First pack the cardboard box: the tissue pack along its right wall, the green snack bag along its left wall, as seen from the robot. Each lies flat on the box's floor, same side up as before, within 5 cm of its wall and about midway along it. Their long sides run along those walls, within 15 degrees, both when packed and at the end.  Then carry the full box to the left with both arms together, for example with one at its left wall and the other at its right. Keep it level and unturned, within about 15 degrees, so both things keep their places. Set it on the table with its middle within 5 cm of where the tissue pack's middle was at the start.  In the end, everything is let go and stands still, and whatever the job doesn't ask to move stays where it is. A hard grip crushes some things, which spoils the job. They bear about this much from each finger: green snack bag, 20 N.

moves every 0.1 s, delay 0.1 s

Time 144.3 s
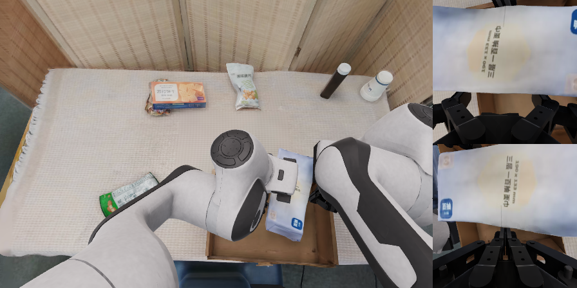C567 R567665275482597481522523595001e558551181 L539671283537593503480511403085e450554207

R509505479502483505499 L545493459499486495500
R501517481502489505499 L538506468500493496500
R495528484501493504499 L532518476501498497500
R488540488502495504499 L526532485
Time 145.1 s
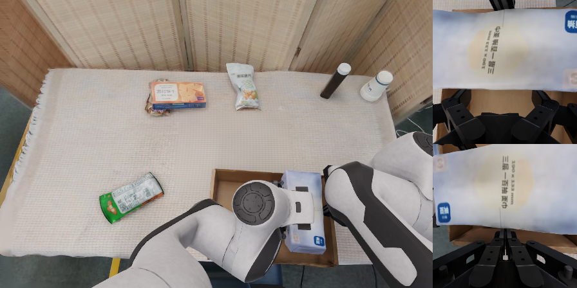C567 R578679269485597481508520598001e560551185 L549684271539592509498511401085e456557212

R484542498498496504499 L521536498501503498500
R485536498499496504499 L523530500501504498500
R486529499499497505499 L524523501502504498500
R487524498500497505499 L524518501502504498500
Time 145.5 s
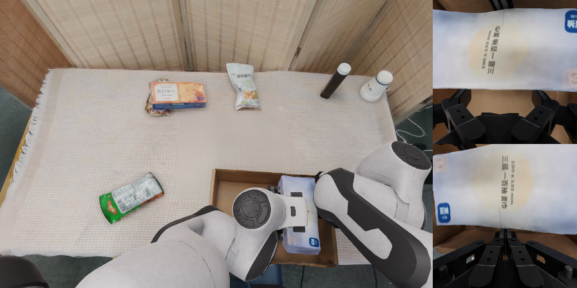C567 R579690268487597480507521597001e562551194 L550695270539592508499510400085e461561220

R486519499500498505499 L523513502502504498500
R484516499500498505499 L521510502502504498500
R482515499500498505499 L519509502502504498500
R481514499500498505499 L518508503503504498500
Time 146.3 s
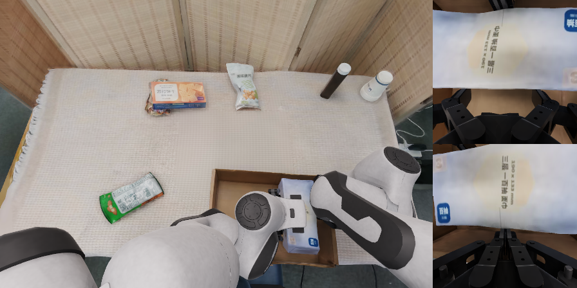C567 R581697268487597479506522597001e564552202 L552703270539592509499510400085e465566226

R480510497500498506499 L517503502502505499500
R480509497500498506499 L517502502502505499500
R480509497500498506499 L517502501502505499500
R480509497500498505499 L516502501502504499500
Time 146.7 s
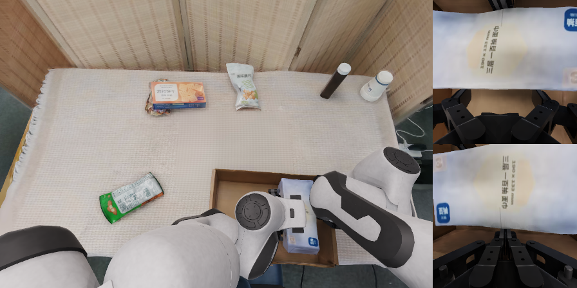C567 R581698268487597480506521598001e564552202 L552703270539592509499510400085e466566226

R480509497500498505499 L516502501502504499500
R480509497500498505499 L516502501502504498500
R480509497500498505499 L516502501502504498500
R481508497500498505499 L514502502502504499500
R483507497500498505499 L511502502502504499500
R488505497500498504499 L505503502502504500500
R492503498501498504499 L498503503501504501500
R495493498501498503499 L494506503501504501500
R497483498501498503499 L490509503501503501500
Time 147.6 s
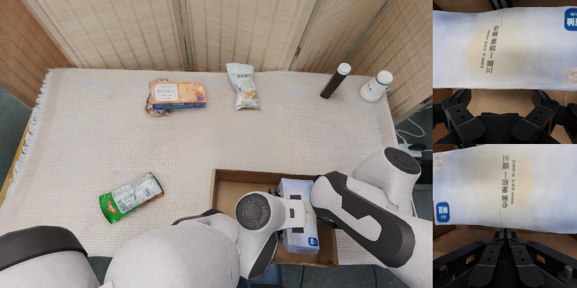C567 R582698269487597480506521598001e564552202 L552703270539592509499510401085e466566226

R497468498501498503499 L492513502501503501500
R496454497501498503499 L493517502501503501500
R496455495501498503499 L495516502501503501500
R498456493501498502499 L501514501
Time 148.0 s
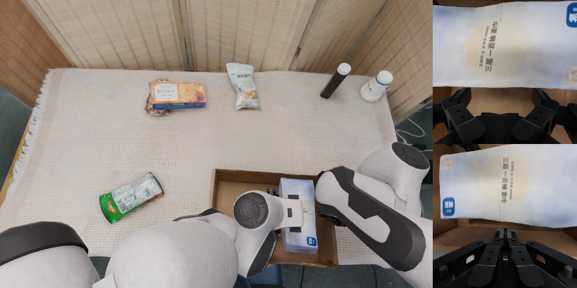C567 R582692270486597480506521598001e564552198 L551705270539592508498510401085e466567227

R501460490 L506512502
R503469489 L509506503
R504475490e501500472 L511502505
R502483490e503500479 L505488506
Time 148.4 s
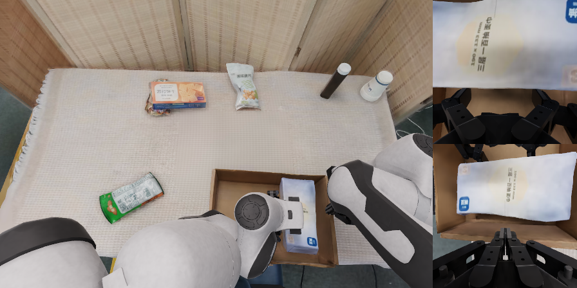C567 R584682270486597481505520598001e562551190 L552707269539592508497509400085e467568228

R498489491 L498475506
R489492492 L487463506
R484493492498500502499 L478453506500502502500
R482493492 L473454504
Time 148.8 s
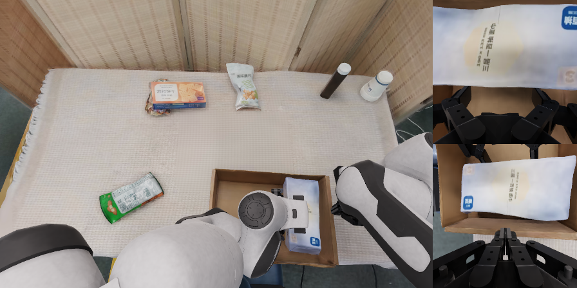C567 R586680270486597481506520598001e563551187 L554702271539592508496510401085e466566226

R475492492498502503499 L461459503500504503500
R468491491498504504499 L452466501500506503500
R462490491499505505499 L448472500500508503500
R454490491499506506499 L444477502500509503500
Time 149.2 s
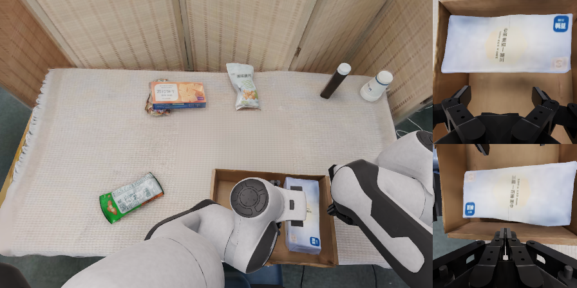C567 R582680269486597480509522597001e563551187 L547690274538592507493510401085e458559218

R449490489499507506499 L443480502500510503500
R446491487499508507499e499502473 L443482502499510503500
R456492486499506506499e500502475 L457486499499508502500
R456492486499506507499 L457488500499508502500
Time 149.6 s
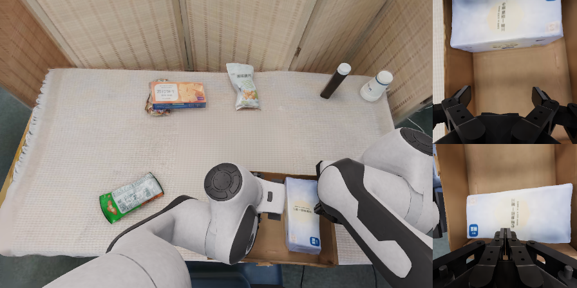C567 R572679270483596479515523596001e563551186 L533686276536593503484510402085e452555210

R454492485499507508499 L455491501500509502500
R449492485499508508499 L449492502499510502500
R457492485500506507499 L457493501500508501500
R455492485500506507499 L456492502500508501500
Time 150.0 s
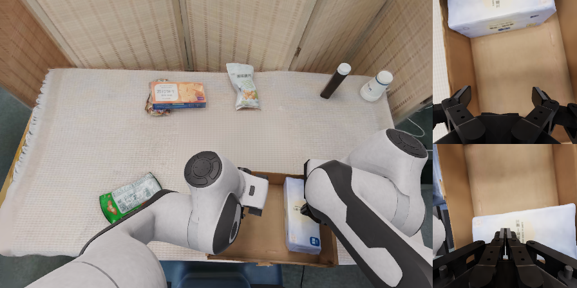C567 R563678269479595479521525594001e563551183 L522684279533594500476509403085e448554206

R452492485500507507499 L455492502500509501500
R447493485500508507499 L450492502499511501500
R456494485500506506499 L459492501499509501500
R454495485500506506499 L457492502500509501500
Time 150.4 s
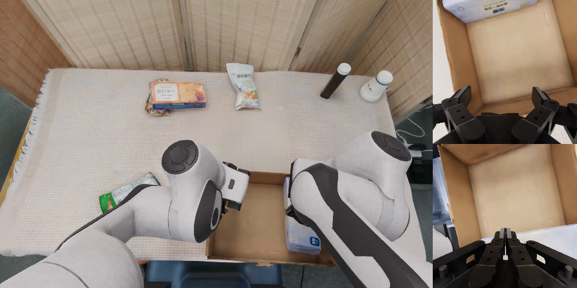C567 R552677268474594479526527592001e562551181 L510684282531595497469508405085e446553204

R452495486500507507499 L455493502500511502500
R446495487500509507499 L449494503500512502500
R457496488501507506499 L458494501500510502500
R455496487501507505499 L457494502501510502500
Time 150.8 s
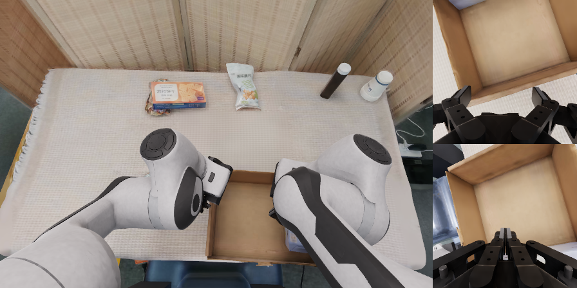C567 R540676267470593480532530590001e562551180 L499683285529595495461507408085e443552203

R453497487501507506499 L457494501501511502500
R447497486501508507499 L453495502500512502500
R457497487501506506499 L461494499500510501500
R457497487501507505499 L461495500500510501500
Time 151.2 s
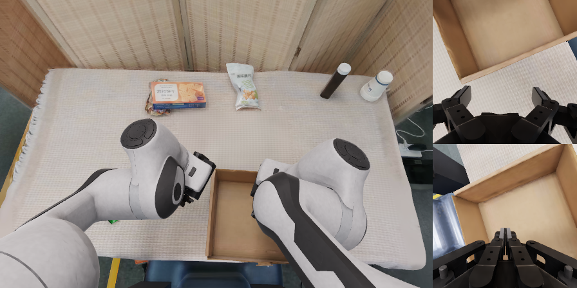C567 R528676267465592482537531587001e561551180 L488683288526596493453506412085e442552203

R455498488501508505499 L461495501500511501500
R450498488501509506499 L457495503500512502500
R460499487501506505499 L465494501500510501500
R459500488500506505499 L465494503500510501500
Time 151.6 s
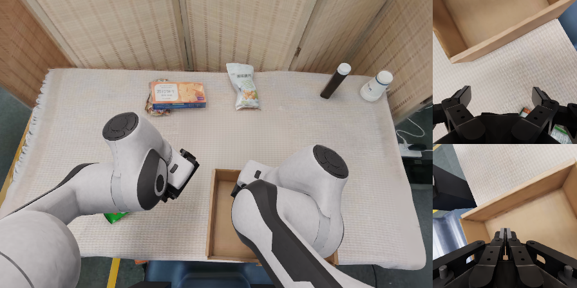C567 R516676266462591485542532585001e561551180 L477684289523597491446505416085e440552204

R457502489500507505499 L465494504500511501500
R451503491500508506499 L462494505500512501500
R461505491500506505499 L470494504500509500500
R460507492499506504499 L469496505500510500500
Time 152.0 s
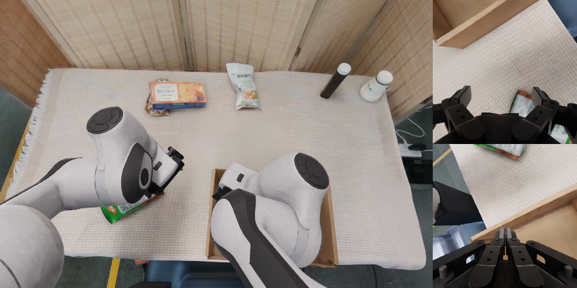C567 R504675265457590488547533582001e560551180 L467684291520598490439504421085e438552204

R458509494498507504499 L468497505500511500500
R452510495498508505499 L464498506499512501500
R460509496498506504499 L471499505499509500500
R457509498498506504499 L470500506499509500500
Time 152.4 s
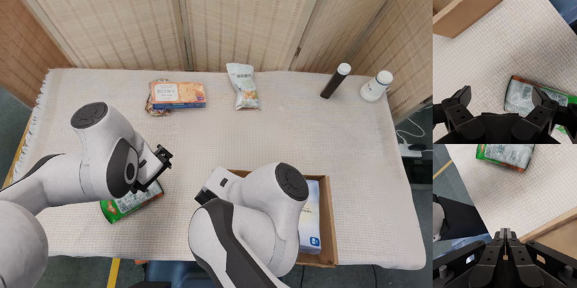C567 R493676264454588492551534579001e558551182 L457684293517598490433504426085e437552204

R454508500499507504499 L469503506499510500500
R448509501499508505499 L465504507499512500500
R458508499499505504499 L472505506498510500500
R457510499498505504499 L471506506498510500500
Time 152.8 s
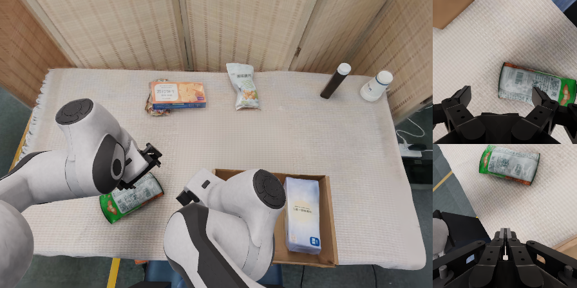C567 R481677264451587495555536576001e555551187 L449684295515598490428504431085e436552205

R455510501498507504499 L470506507498510500500
R450510503499508504499 L466506507498511500500
R458509501499506504499 L472505506498509500500
R456510500499506504499 L471506506498509500500
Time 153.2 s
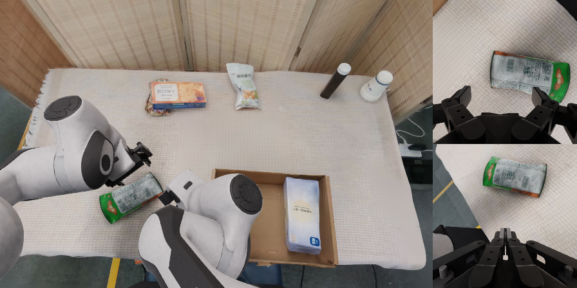C567 R470678265448585498558537572001e550552193 L440685297512599489423503437085e434553207

R455510502499507504499 L469506506499510500500
R450510503499508504499 L466507506499512501500
R459509502499506503499 L472506505499509500500
R460510501499506503499 L473506506499509500500
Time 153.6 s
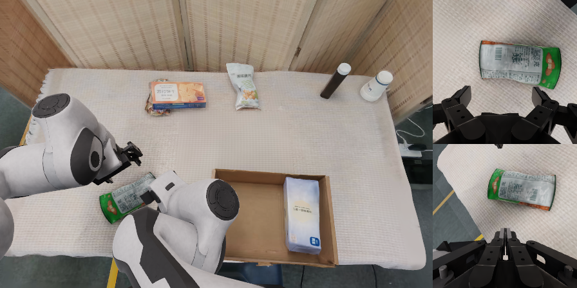C567 R458679266446584502562539569001e545553199 L432686298509599489418501443085e433553210

R464510501499506504499 L476506506499508500500
R466509502499506504499 L476506506499508500500
R469508501500504503499 L478506506499508500500
R473507501500503503499 L480505505500507500500
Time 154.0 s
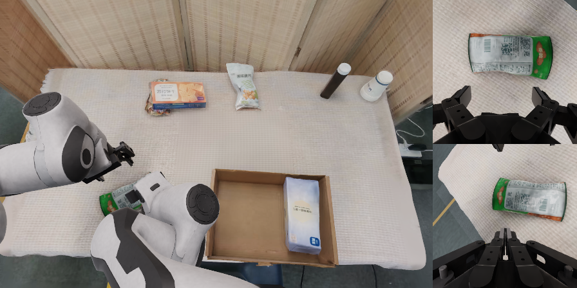C567 R449681267444583504564540565001e539555204 L426687299508599489415500447085e432554211

R478506500500503502499 L484505504500506499500
R482505499500503502499 L486504504500505499500
R484505498500503502499 L487504504500505499500
R484504497500503502499 L487504505500505500500
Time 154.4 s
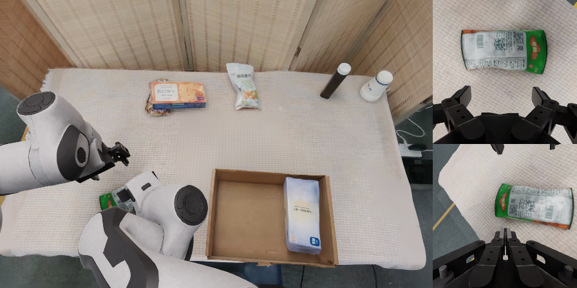C567 R444682268443582506566541564001e536556207 L422688299507599488413500450085e431554213

R484504497500502502499 L487504505500505500500
R484504497 L487505505500505500500
R487504497 L489505504500504500500
R490504497 L490504504500504499500
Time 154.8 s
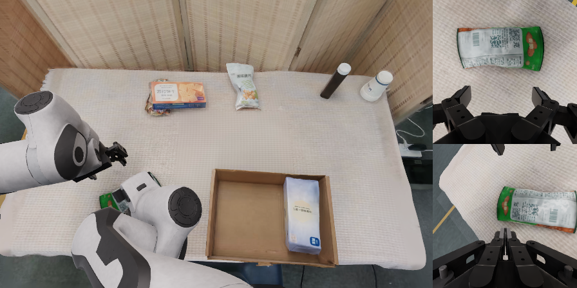C567 R441682269443582507566541563001e535557208 L420688300506599488412500452085e431554213

R493504497 L492504504500503499500
R494503496 L493503504500503499500
R495502497 L494503503
R496501497 L494503503
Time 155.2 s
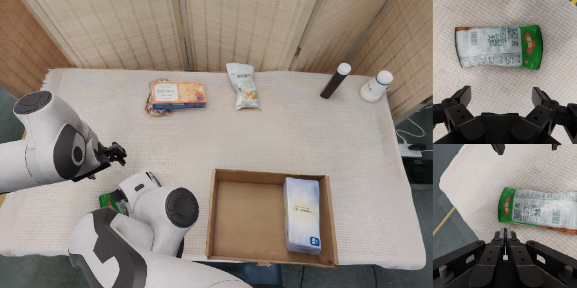C567 R439683269443582507566541562001e534558209 L419688300506599488412500453085e431554214

R497501498 L494503503
R497501498 L494503503
R498501498 L494503503
R498501498 L495503503
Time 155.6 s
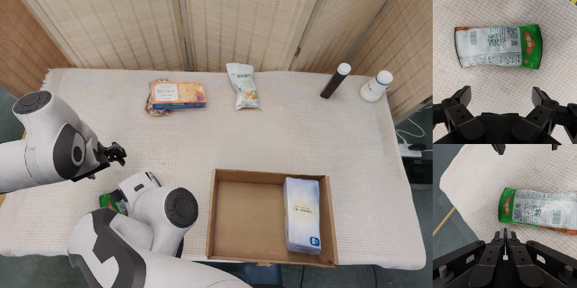C567 R439683269443582507566541562001e533558209 L419688300506599488411500454085e430554214

R498502498 L497503502
R498502498 L500502502
R498502498 L502500501
R498501498 L503499501
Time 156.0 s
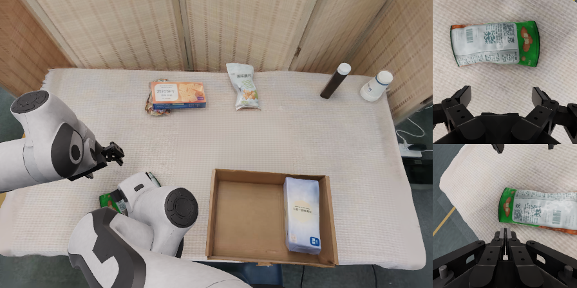C567 R439683269443582507566541562001e533558209 L417689301506599488411500455085e430555215

R498501498 L503499500
R498501498 L503499500
R498501498 L503499500
R498501499 L503499500
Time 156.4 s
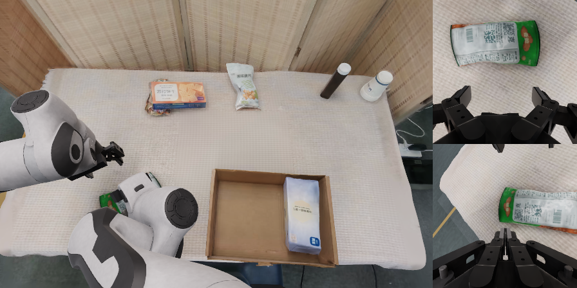C567 R439683268442581507567542561001e533558209 L417689301506599488411500455085e430555215

R498501499 L503499500
R498501499 L503499500
R498501499 L503499500
R498501499 L503499500
L503499500
L502499500
L502499499
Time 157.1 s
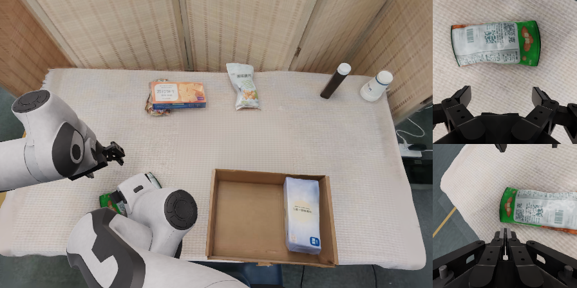C567 R439683268442581507566542562001e533558209 L418689301506599488411500455085e430555215

hold
hold
hold
R500505500500501501499 L500504499
R500511500 L500510500
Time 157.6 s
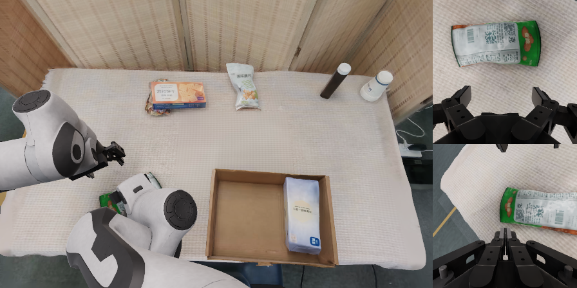C567 R438683268442581507566542562001e533558210 L418689301506599488410500455085e430555216

R499526501 L499525500
R497538502 L498539499500500500500
R496548503500501499499 L499551498
R495552504 L500556497
